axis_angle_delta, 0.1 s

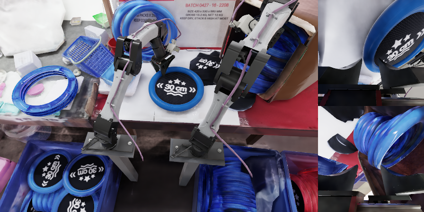R 355 -426 258, 43 -15 -89, 73 -52 44, 75. L 420 4 30, -16 -32 -93, -69 -64 34, 54. Camera -260 -72 762, 53 8 -84, 10 -100 -3

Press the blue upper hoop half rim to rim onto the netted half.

right position: 0.6 -0.7 1.1; rotation: 0.05 -0.76 -0.65 3.3; gripper: 7.5
left position: -0.6 -1.4 -0.6; rotation: -0.91 0.41 -0.01 9.1; gripper: 4.7
